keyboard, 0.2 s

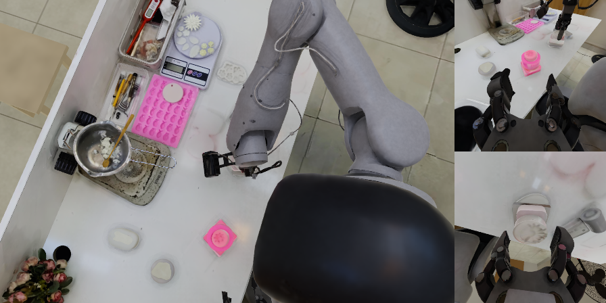R 54 1178 191, 1 100 0, -14 0 99, 89. L 30 1102 -156, -37 27 89, 92 0 39, 68. Camera 1235, 0 98 18, 100 0 0

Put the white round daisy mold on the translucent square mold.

R> r6
